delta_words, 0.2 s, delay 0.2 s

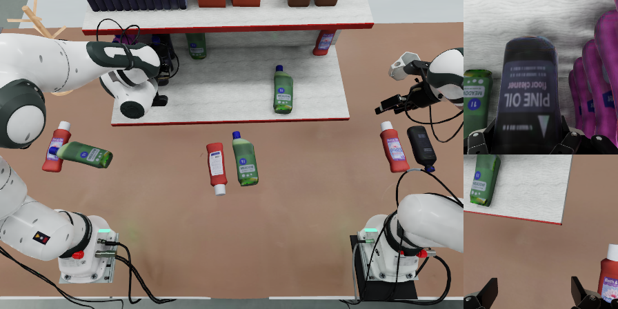R 518 826 476, -37 93 9, 92 34 20, 89. L -307 886 729, -4 49 87, -100 -1 -4, 72. Camera 1044, 0 93 36, 100 0 0

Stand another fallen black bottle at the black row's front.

R right 70 down 25 near 11 tipnear 2 cw 4 tipright 9 L right 12 down 11 away 18 cw 1 close 39
